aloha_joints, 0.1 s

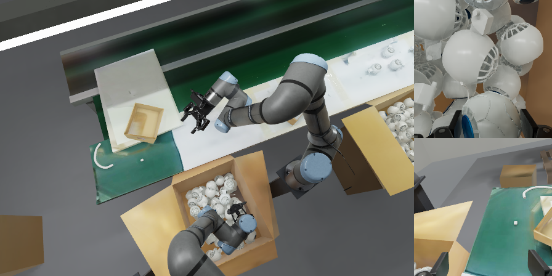R joints -66 -124 -116 0 149 -42, 494 -142 228, -13 89 -45, 97 2 -23, 88. L joints -169 -142 -106 -22 90 -75, -24 -122 -82, 0 -1 -100, -9 -100 1, 67. Camera 81 22 1379, 26 -18 -95, -57 -82 0
[-2.957, -2.483, -1.851, -0.375, 1.570, -1.301, 0.76, -1.147, -2.170, -2.027, 0.000, 2.604, -0.735, 1.00]

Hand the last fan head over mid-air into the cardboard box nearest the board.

[-2.957, -2.485, -1.851, -0.376, 1.569, -1.301, 0.31, -1.147, -2.170, -2.027, 0.000, 2.604, -0.735, 1.00]
